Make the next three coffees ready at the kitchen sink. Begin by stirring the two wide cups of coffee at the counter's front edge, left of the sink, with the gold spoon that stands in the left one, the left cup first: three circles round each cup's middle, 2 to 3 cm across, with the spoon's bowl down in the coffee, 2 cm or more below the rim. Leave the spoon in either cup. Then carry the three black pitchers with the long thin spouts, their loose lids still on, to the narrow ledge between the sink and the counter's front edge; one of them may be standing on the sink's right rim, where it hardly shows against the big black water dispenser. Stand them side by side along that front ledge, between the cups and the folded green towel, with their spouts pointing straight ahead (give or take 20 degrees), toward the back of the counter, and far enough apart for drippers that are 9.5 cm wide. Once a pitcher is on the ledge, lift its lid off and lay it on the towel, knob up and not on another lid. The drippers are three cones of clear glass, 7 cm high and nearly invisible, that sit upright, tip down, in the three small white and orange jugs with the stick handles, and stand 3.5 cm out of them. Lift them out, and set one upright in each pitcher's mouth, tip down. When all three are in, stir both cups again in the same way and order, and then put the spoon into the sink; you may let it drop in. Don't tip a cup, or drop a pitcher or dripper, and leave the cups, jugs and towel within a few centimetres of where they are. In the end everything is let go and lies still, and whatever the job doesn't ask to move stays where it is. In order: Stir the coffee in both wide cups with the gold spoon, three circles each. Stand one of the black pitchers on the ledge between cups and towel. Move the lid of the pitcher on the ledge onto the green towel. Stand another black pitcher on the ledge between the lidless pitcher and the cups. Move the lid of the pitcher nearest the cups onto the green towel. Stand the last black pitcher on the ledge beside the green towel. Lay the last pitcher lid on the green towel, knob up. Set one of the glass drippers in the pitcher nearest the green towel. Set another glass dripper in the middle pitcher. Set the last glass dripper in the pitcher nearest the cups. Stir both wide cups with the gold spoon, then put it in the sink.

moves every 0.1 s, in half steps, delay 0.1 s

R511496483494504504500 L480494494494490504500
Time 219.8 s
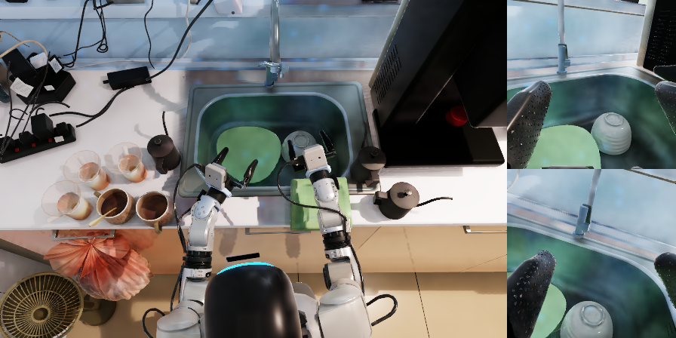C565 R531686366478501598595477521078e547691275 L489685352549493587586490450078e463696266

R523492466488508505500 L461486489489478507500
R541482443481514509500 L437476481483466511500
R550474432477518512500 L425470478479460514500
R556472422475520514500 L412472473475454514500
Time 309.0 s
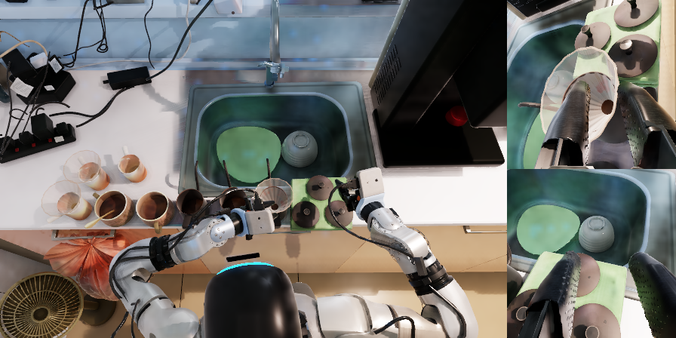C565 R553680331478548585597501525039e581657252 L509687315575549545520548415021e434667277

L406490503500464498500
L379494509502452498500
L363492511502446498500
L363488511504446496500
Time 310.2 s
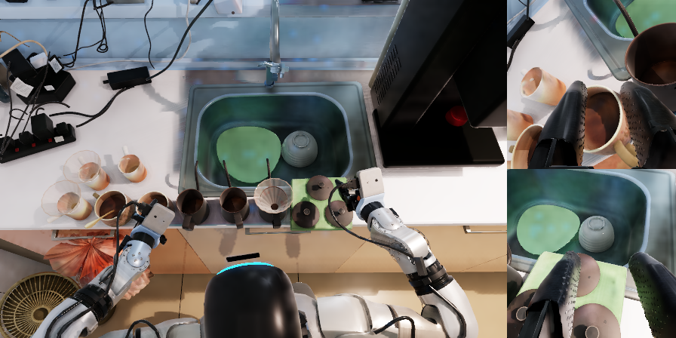C565 R553680331478548585597501525039e581657252 L438686320506548587580550467026e423638243

L331504511502434500500
L329504507500434500500
L333498507500436502505
L335494507500438504505
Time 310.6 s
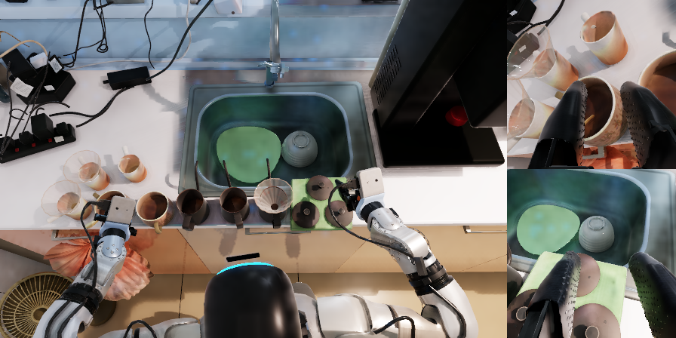C565 R553680331478548585597501525039e581657252 L411688322475548584588548499027e421643244

L363494501500448504500
L386494495498460506500
L429494490498476506500
L460492493498488506500
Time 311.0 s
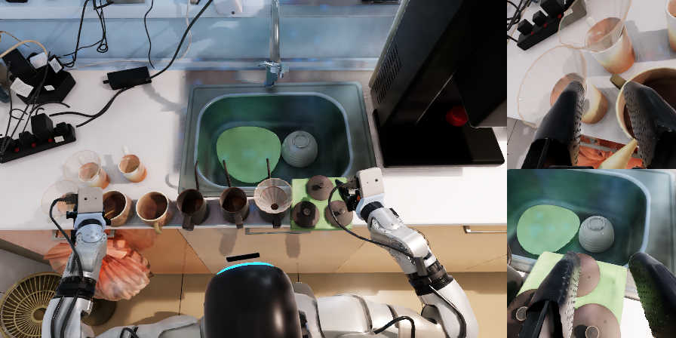C565 R553680331478548585597501525039e581657252 L391688324454547575585548522030e420653246

L481494492498494504500
L488494495
L488494495
L490494497
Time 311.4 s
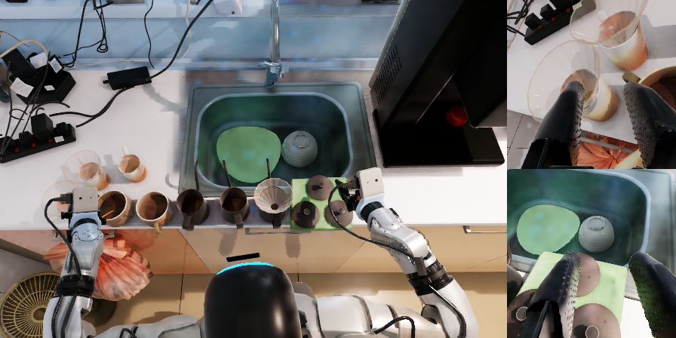C565 R553680331478548585597501525039e581657252 L389688323451548573584549524030e420653247

L490494497
L494494498
L496496500
hold
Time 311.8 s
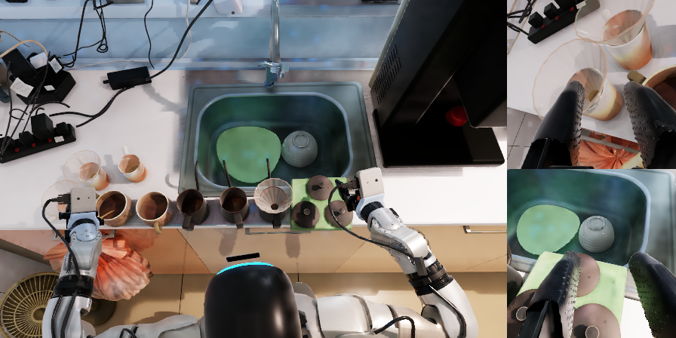C565 R553680331478548585597501525039e581657252 L388688323450548572583549525030e420653247

hold
hold
hold
L493508515
L484516531500500502500
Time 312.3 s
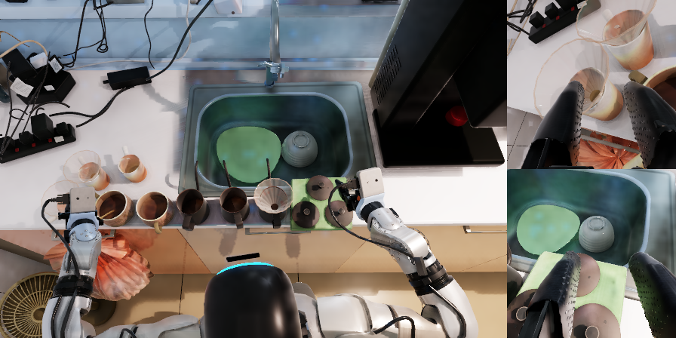C565 R553680331478548585597501525039e581657252 L387687323450547573583549525030e420654248

L473524538
L465530535495498508500
L468528526495498508500
L473522518496498506500
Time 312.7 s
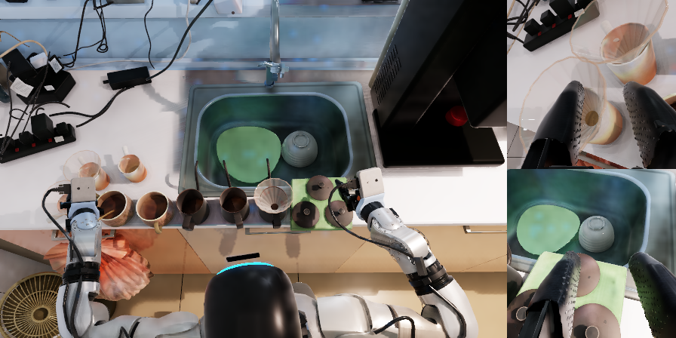C565 R553680331478548585597501525039e581657252 L384691331450546573583549526030e421660255

L483512507496500504469
L494506504498502502469
L500504500498502502483
L502502502500502502494
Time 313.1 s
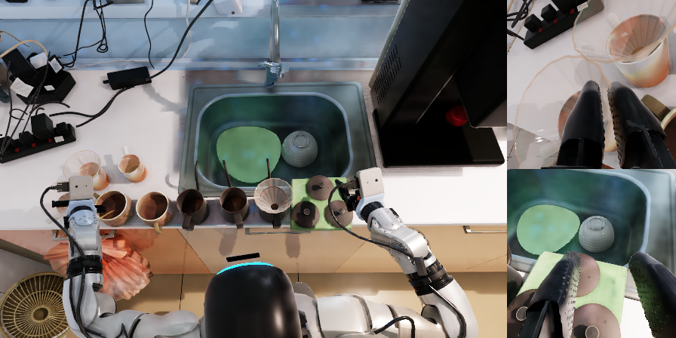C565 R553680331478548585597501525039e581657252 L381693332449547572582550526007e422662258

L502502502500502502494
L502502502500502502494
L502476500
L502448500
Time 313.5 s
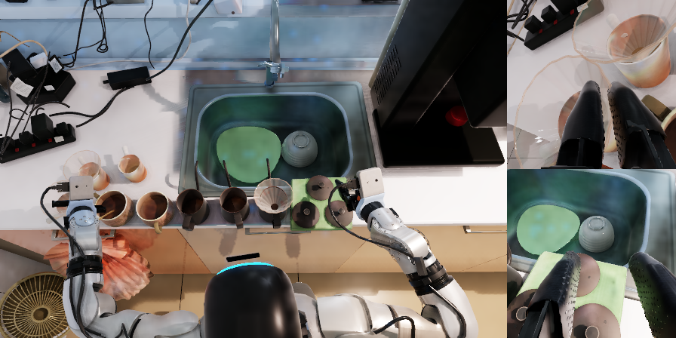C565 R553680331478548585597501525039e581657252 L381693332449546572582551526007e422662258

L506436502
L506438502
L504462500
L504482500
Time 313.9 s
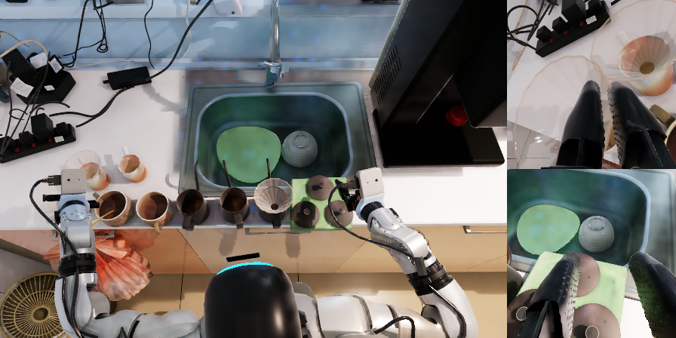C565 R553680331478548585597501525039e581657252 L381683332448547572582552525007e421658258

L504494502
L502492504
L502490504
L500492502
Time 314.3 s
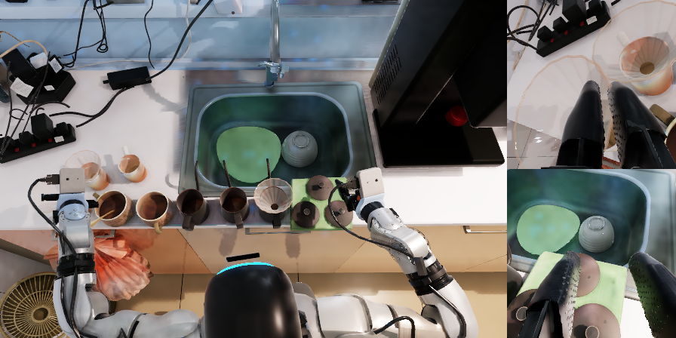C565 R553680331478548585597501525039e581657252 L381683332449547572582551525007e421657258

L500494502
L500496502
hold
hold
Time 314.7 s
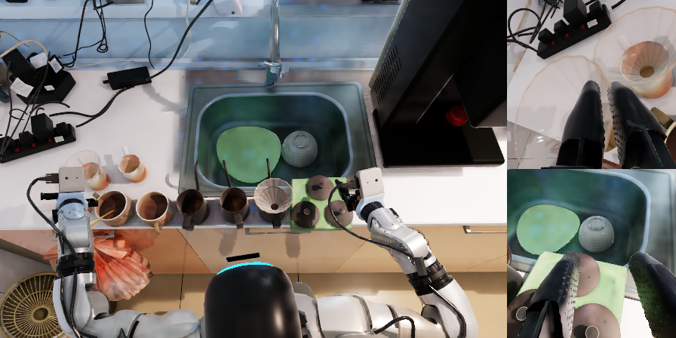C565 R553680331478548585597501525039e581657252 L381682333449547572582551525007e421657257

hold
L528498496500508500494
L559494495498518500494
L605494492498536498494
L635490493498546498494
L653486490500552498494
